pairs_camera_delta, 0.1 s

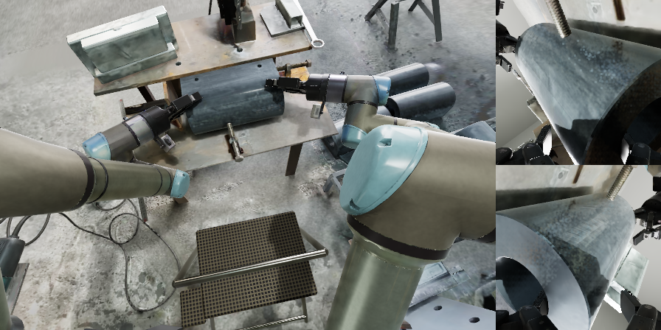R 72 -247 777, -92 -18 36, -39 13 -91, 77. L -165 -197 771, 66 -55 51, -52 16 84, 70. Camera 730, -5 -45 -89

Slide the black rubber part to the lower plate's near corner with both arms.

R: position x=+2 y=+0 z=-1 rotation rx=+0.1 ry=-0.1 rz=+0.1 grip=+1 | L: position x=+1 y=-1 z=-1 rotation rx=+0.1 ry=+0.0 rz=+0.0 grip=-1
